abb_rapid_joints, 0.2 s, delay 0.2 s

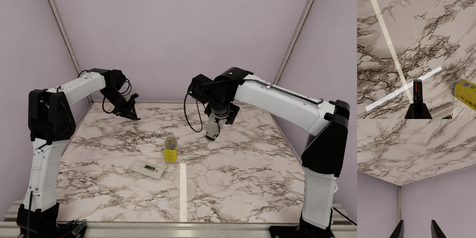R joints 51 112 115 -83 41 -101, 338 -167 236, 59 -32 -74, 53 85 6, 30. L joints -15 131 123 -72 26 -4, 448 210 124, 5 -47 -88, -23 -86 45, 9. Camera -160 8 636, 76 -1 -65, 0 -100 2
T_ROB_R: MoveAbsJ [50.7,112.3,115.3,-82.8,40.7,-100.6], vmax, fine, tool0;
T_ROB_R: g_MoveTo 29.9;
T_ROB_L: MoveAbsJ [-15.3,130.6,123.2,-72.4,26.3,-4.1], vmax, fine, tool0;
T_ROB_L: g_MoveTo 9.1;

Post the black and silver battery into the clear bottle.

T_ROB_R: MoveAbsJ [43.3,114.2,119.0,-90.0,32.3,-99.9], vmax, fine, tool0;
T_ROB_R: g_MoveTo 30.3;
T_ROB_L: MoveAbsJ [-19.7,127.4,127.3,-84.6,28.9,-29.0], vmax, fine, tool0;
T_ROB_L: g_MoveTo 0.0;
